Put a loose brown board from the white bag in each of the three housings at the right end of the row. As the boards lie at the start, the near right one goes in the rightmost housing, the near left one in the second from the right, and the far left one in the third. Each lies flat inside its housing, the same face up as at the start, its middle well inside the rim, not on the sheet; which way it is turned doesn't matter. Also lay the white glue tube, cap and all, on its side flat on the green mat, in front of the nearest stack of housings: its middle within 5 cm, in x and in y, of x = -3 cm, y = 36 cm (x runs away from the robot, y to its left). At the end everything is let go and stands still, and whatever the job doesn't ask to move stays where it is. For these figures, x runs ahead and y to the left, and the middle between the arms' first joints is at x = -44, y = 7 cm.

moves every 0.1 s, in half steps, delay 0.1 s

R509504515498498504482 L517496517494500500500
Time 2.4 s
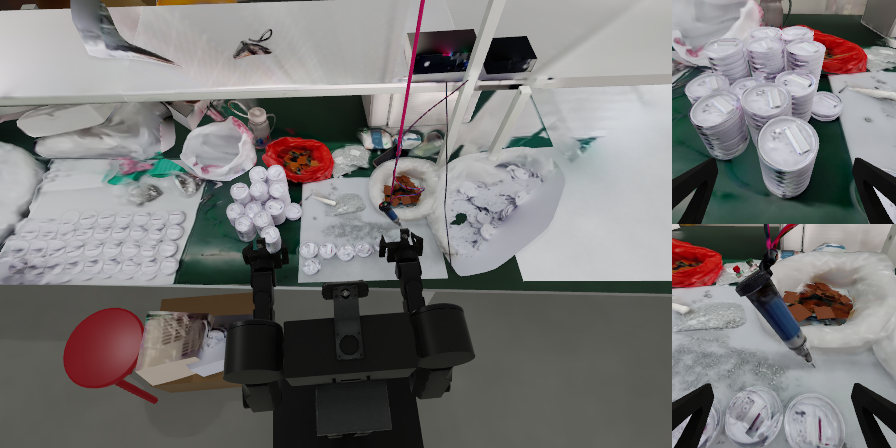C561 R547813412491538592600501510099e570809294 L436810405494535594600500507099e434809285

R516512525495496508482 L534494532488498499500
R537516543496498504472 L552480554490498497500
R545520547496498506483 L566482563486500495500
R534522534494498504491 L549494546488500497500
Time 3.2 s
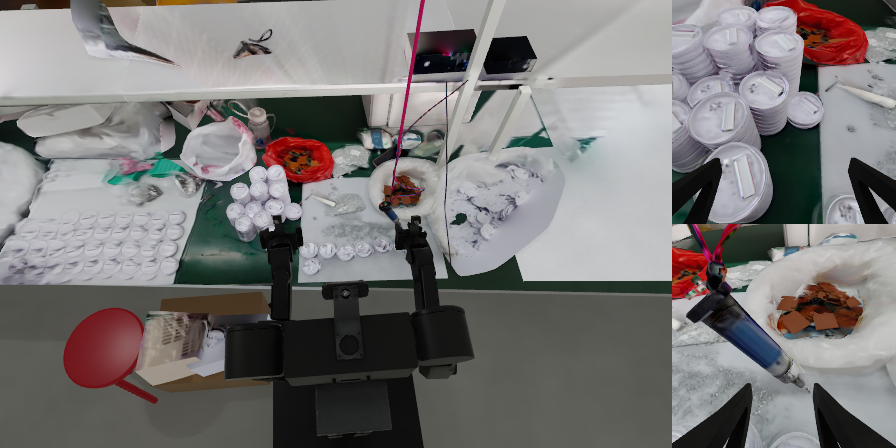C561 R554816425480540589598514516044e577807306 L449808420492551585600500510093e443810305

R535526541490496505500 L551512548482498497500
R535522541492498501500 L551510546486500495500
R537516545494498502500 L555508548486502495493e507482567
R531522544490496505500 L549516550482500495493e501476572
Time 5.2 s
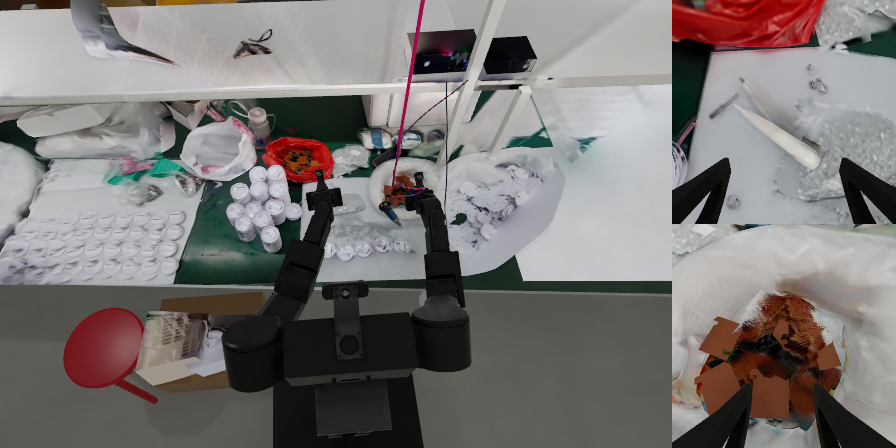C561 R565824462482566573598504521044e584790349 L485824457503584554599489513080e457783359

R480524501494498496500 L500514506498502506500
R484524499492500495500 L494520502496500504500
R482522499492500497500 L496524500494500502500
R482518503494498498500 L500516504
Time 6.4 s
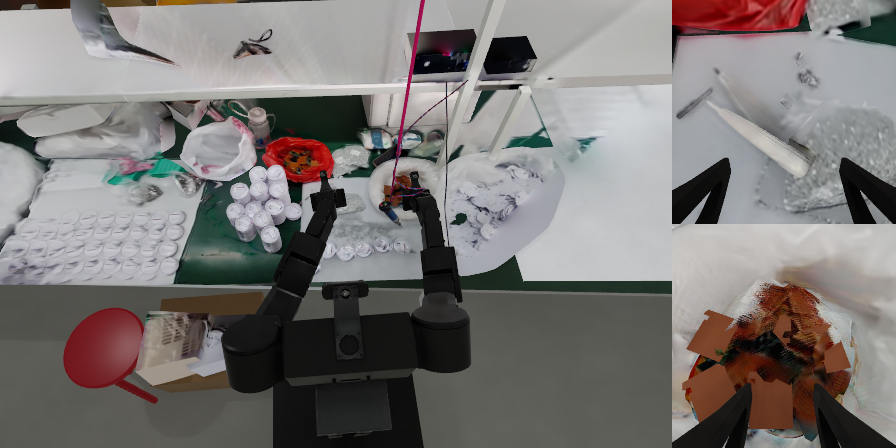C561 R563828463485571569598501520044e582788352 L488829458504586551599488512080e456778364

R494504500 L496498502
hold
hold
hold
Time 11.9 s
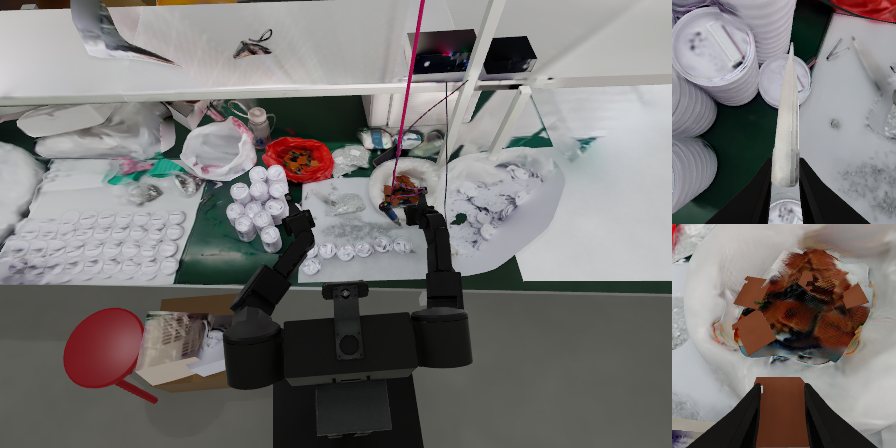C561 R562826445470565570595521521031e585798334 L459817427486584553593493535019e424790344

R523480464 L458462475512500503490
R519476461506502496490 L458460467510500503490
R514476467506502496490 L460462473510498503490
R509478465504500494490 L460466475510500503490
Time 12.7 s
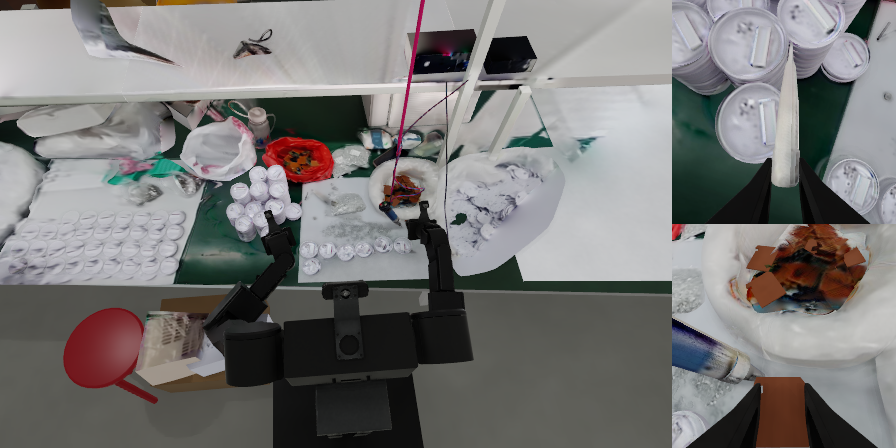C561 R563825430474567569597517520031e586802319 L443815409483583554593496536019e406790329

R484478467504498494490 L466474475510500503490
R480482467505498492490 L462488469506498502490
R483486463503500488490 L456488471508498501490
R478486466505496492490 L458486475508498501490e458482467
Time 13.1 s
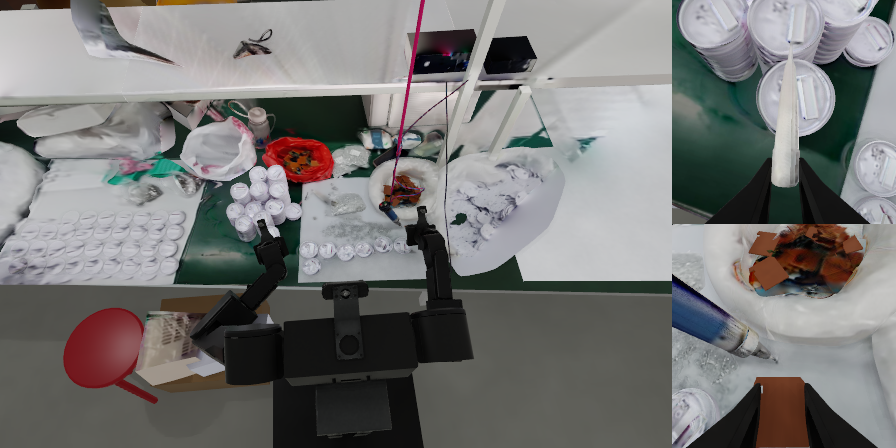C561 R562825425478569569597511519031e585804315 L437816402483583554594497535019e400788323

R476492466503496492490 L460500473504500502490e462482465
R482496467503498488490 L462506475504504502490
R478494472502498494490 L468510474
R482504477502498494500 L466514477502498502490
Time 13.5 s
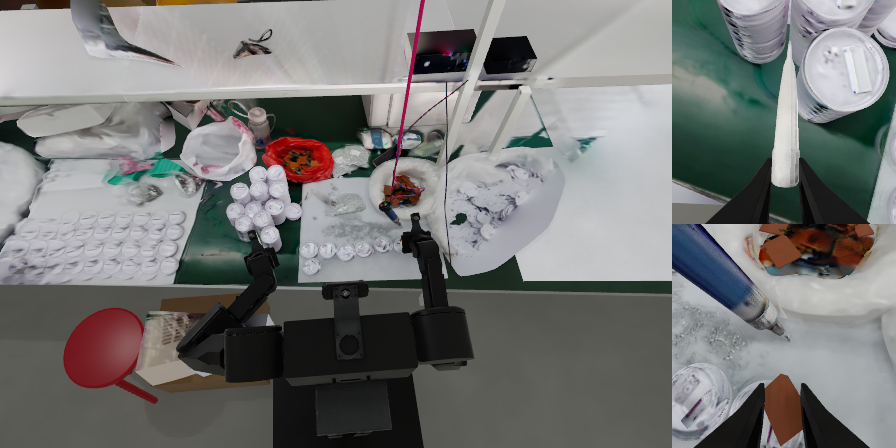C561 R558827418482571568598505520021e583805310 L430821393483584552594498535019e393787313

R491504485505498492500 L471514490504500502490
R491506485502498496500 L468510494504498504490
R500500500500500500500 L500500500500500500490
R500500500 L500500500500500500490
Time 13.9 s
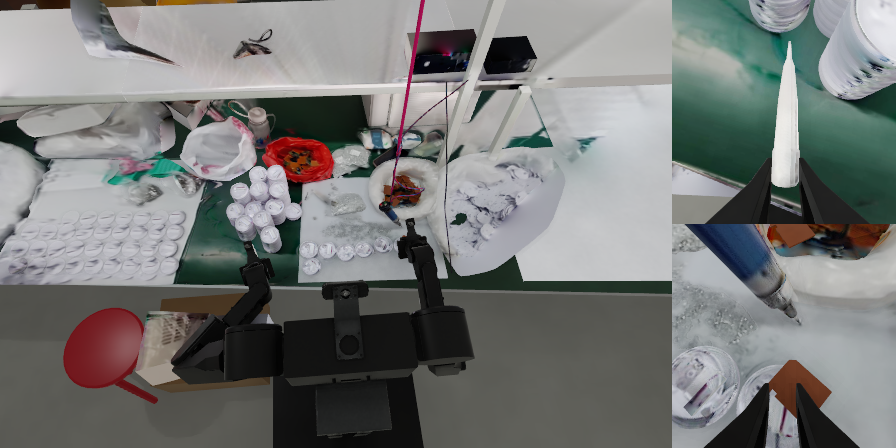C561 R556830416485572568598502521019e582805307 L427828386484586548594499534019e391787306

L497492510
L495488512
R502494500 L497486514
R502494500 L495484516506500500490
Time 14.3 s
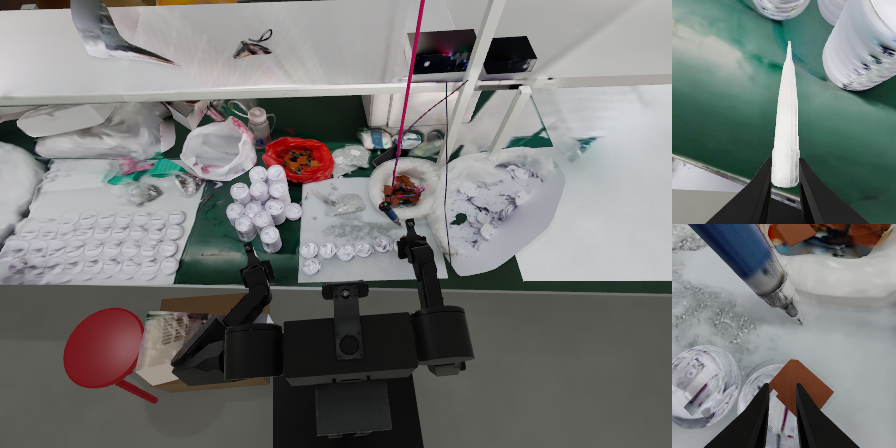C561 R556830416485572568598502521019e582806307 L427828386484586548594499534019e391787305

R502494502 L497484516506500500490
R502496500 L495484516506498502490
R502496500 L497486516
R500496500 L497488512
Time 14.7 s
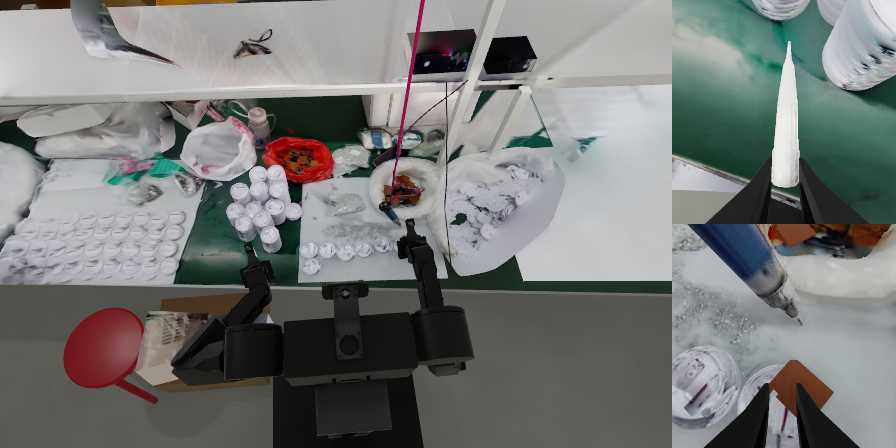C561 R556830416484572568598502521019e582806307 L427828386483586549594499534019e391787305

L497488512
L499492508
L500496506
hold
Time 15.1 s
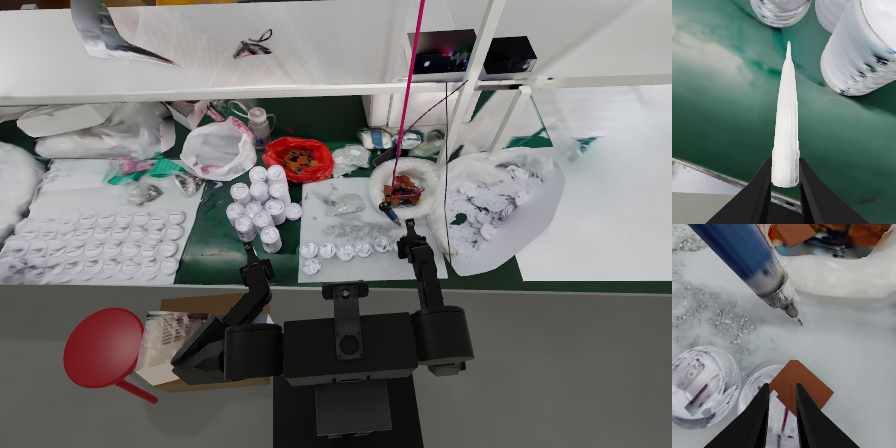C561 R556830416484572568598502521019e582806307 L427827387483585549594499534019e391787306

hold
hold
hold
R502498502500486498511 L496502502
R504498502498472498511 L494506502
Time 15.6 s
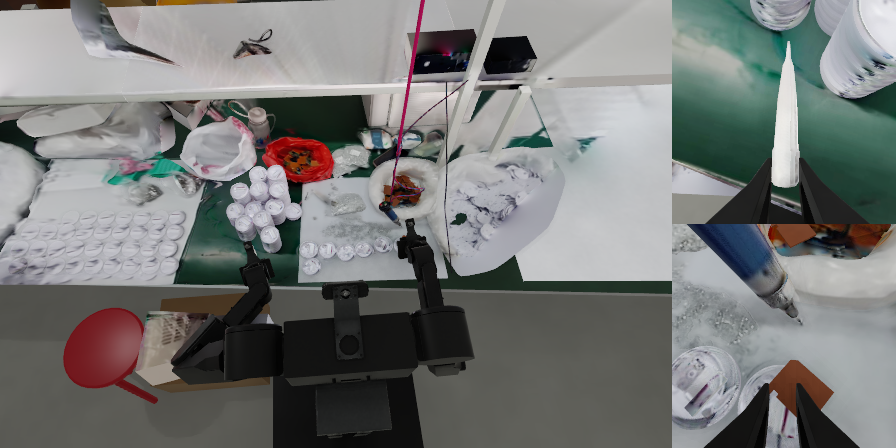C561 R554830415480571567597504525023e584805308 L426827387483585550594499534019e391787306

R524502508499470492518 L490514501
R531508512497472492513 L484520501
R519504515498470494519 L482524497
R519502517498472494513 L482526497
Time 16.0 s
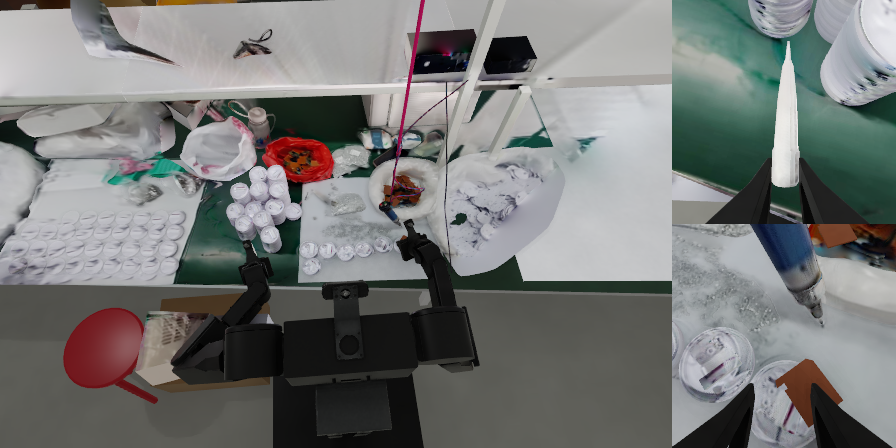C561 R554829415466572561588502548046e593801311 L425828390483584552594498533019e391787306

R523508512496484494507 L489524491
R523506514498486494500 L489526487
R515506509498478496500 L491526489
R523504514498482496500 L491526487
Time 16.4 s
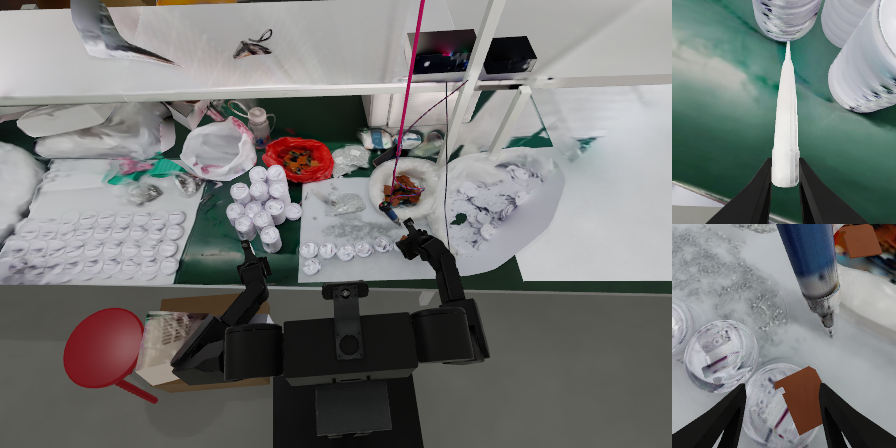C561 R554830415457573554579501562052e599796316 L423830391483584552594499533019e391787305

R527502518498482494500 L493526487
R519504513498474494500 L497526488
R523504516498470494500 L497524486
R531504518498472494500 L499522486
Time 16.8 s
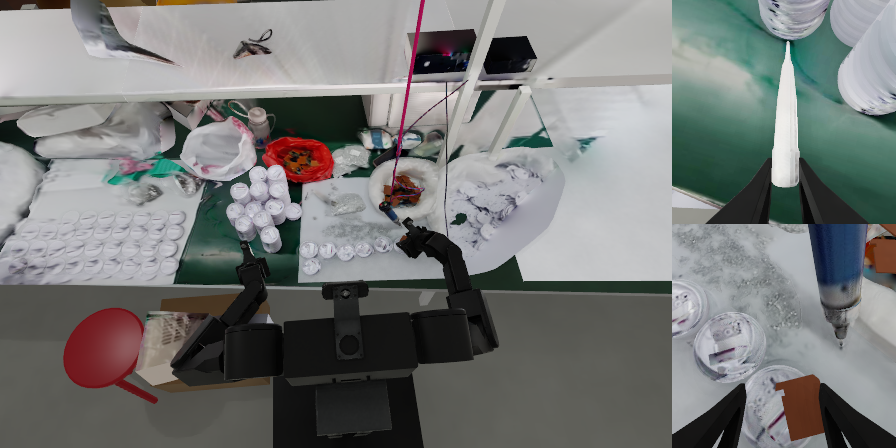C561 R554830415449573546567500574052e603792321 L422831391482584552594500533019e391787305

R531506516496488494500 L503520486
R525508512 L503518488
R514506503 L503516488
R514504505 L503516488
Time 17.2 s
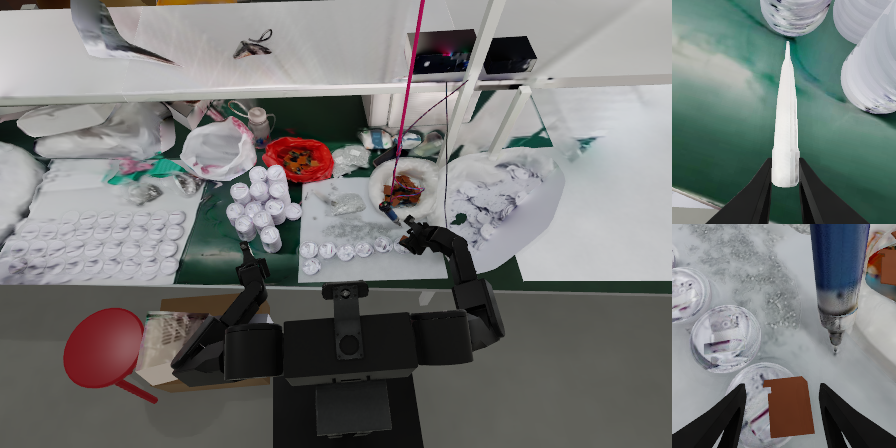C561 R556829417446573541559499580052e607788326 L422832390482584552594500534019e391787304

R514504505 L503514488
R512502505 L503514488
R508498505 L501512490
R504496504 L500506496
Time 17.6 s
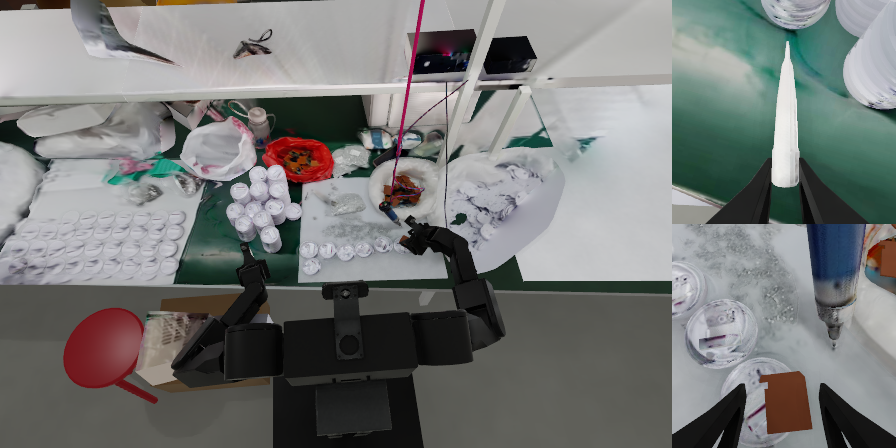C561 R557830417446574540560500580052e607787326 L422834389483585550594499534019e391787304

R502498502
hold
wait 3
R500508500 L500506500
R500514500 L500512500
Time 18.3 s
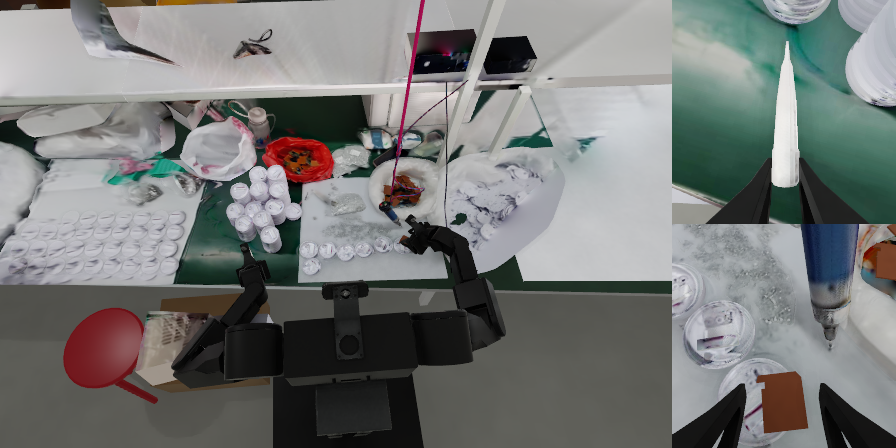C561 R557830417447574540560500580052e607787327 L422834389482585550594499534019e392788303

R502518500 L500510498500500500520
R498514500 L498504496498500500520
R496512500 L500482496500500502517
R494510500 L500462494
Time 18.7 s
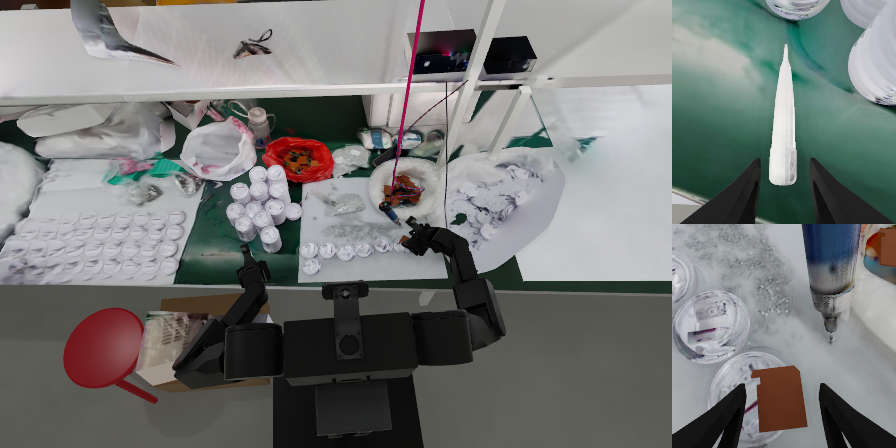C561 R559833417447575540560499580052e607787327 L421836388482586548594500535037e392788303

R494510500 L508442497512502503500
R492508499 L508438495516504505500
R492506501 L511446491514506505500
R492504501 L509462487510506503500
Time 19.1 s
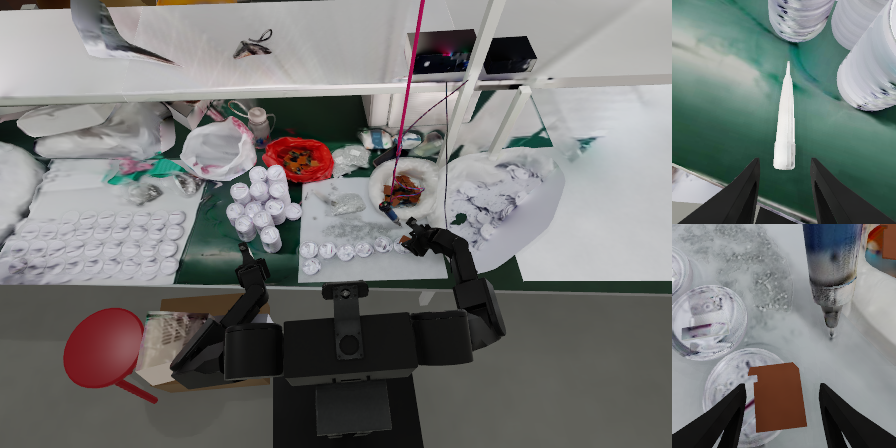C561 R559834417448575540560499580052e607787327 L422827388480582554593499536037e391787303

R492502501 L507480488504504502500
R490500501502498502474 L503480492506502502500
R490500501502498502474 L504476494510502505500
R494502500500500500485 L505476490510502505500
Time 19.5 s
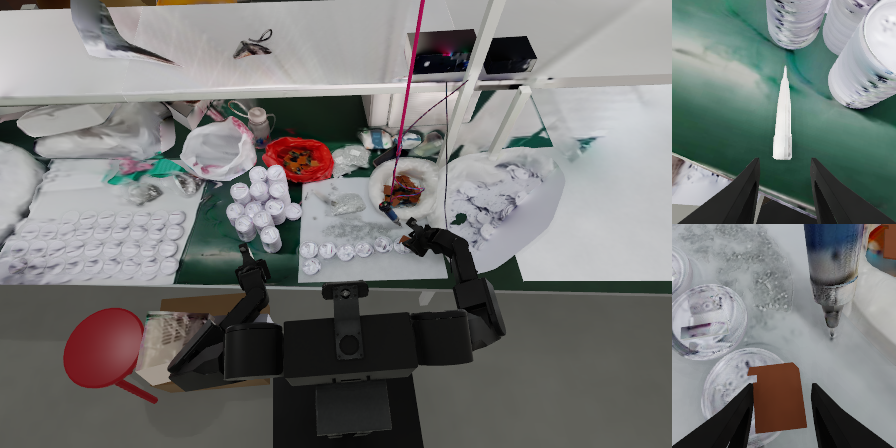C561 R559834418447575541560499580032e607787327 L423822386478578558593499536037e390786301

R494502500500500500495 L507480488506504502500
R492500499500500502495 L503480490506504504500
R492500499500500502495 L503478492508504505500
R492500499500500502505 L505482492508504503500
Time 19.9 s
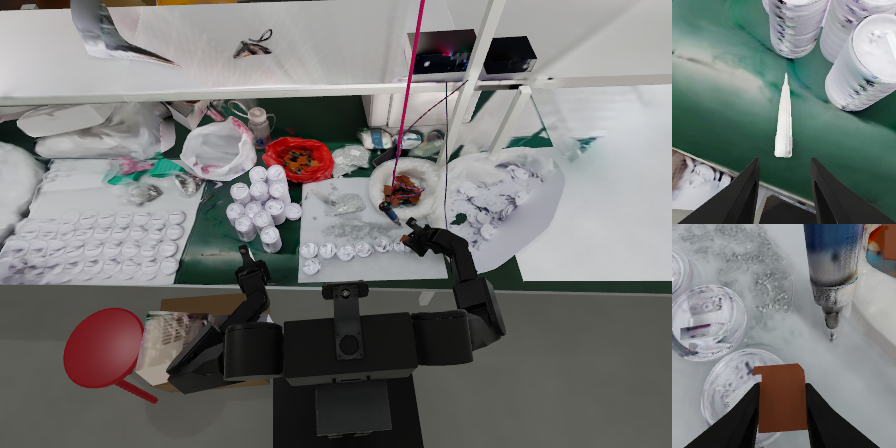C561 R558834418447574541560499580032e607787327 L423819385478576562594499535037e390786300

L505488492
L500490494
L498490498
L498492498
